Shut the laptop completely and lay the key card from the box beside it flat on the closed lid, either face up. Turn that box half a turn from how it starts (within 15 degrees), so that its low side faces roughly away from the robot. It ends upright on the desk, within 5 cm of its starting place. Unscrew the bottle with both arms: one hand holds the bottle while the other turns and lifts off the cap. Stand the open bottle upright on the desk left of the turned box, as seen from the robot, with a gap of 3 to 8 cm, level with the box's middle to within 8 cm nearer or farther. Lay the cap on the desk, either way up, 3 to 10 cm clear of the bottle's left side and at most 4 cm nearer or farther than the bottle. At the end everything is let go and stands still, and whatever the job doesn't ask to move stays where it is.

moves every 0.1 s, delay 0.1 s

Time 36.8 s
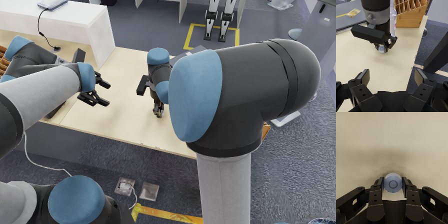C550 R490683405500600501521500598032 L446638387570571509513499401080

R499504497499500500518 L499498501
R500503498500500500513 L499498501
R500502498 L499498500
R500494498 L499498500
R500487499 L499498500
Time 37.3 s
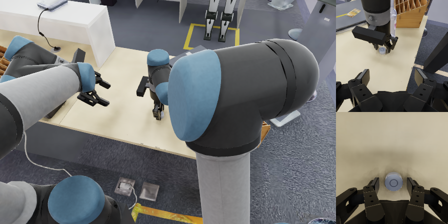C550 R490683404499600500521500598050 L446638387570571509513499401080

R500472499 L499498500
R500458499 L499498501
R499437500 L500498501
R499421501
R499411501
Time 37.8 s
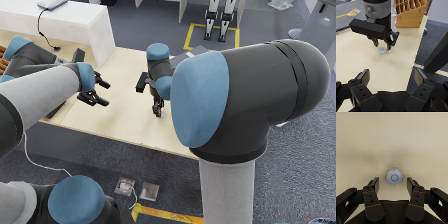C550 R490673404500600500521500598050 L446638387570571509514499401080

R499407501
R500419501
R500433500
R500454500
R500470500
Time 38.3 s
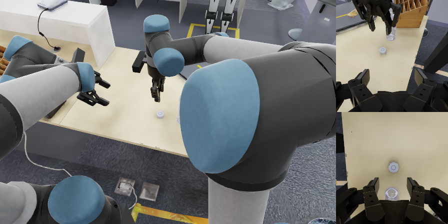C550 R490651404500600500521500598050 L446637388570571509514499401080

R500482500
R500489501
R500493501
R500496501
R500498501
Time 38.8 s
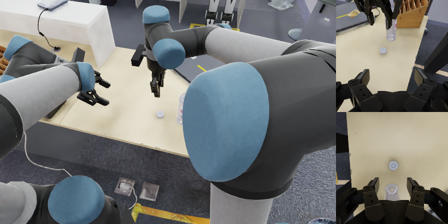C550 R490647404500600500521500598050 L446637388570571509514500401080

hold
hold
hold
hold
hold
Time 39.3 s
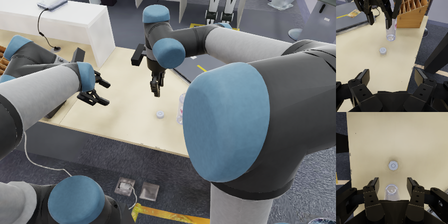C550 R490646404500600500521500598050 L446637388570571509514500401080

hold
hold
hold
hold
hold
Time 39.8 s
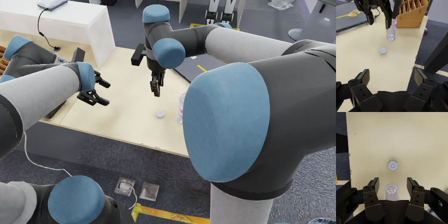C550 R490646404499600501521500598050 L446637388570571509514500401080

hold
hold
hold
hold
hold
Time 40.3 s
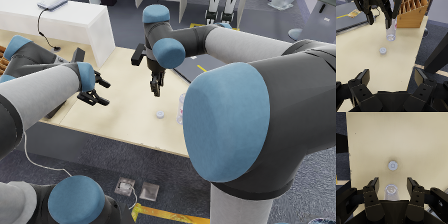C550 R490646404499600501521500598050 L446637388570571509514500401080

done
